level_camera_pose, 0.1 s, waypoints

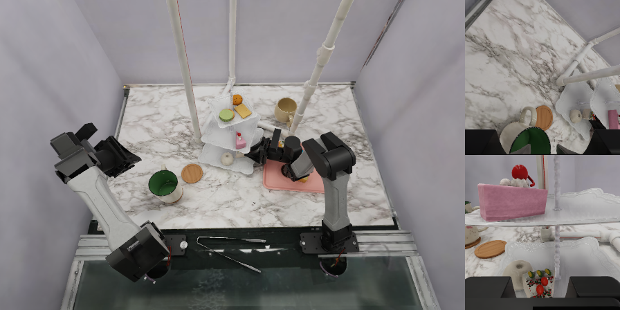R 60 925 525, -95 7 29, 30 5 95, 15. L -307 718 373, 22 69 69, 77 -56 32, 32. Camera 961, 0 87 49, 100 0 0
R515731381405507529530505595015 L423680343522569569577444532032

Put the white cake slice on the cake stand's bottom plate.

R512729384405504532532504595008 L423679343522569569577444532032
